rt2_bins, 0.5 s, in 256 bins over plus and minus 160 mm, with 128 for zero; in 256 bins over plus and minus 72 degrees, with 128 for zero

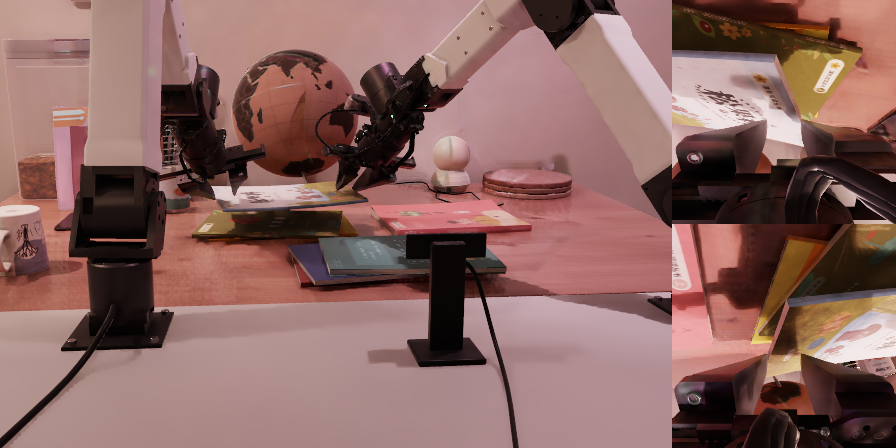R 498 28 69, 59 41 -69, -38 90 21, 30. L 460 232 69, 71 -18 -68, 4 98 -21, 30. Camera -699 153 296, 97 -8 -24, -9 -100 0

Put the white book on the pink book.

0 134 74 131 130 126 127 171 133 71 128 127 128 127 171
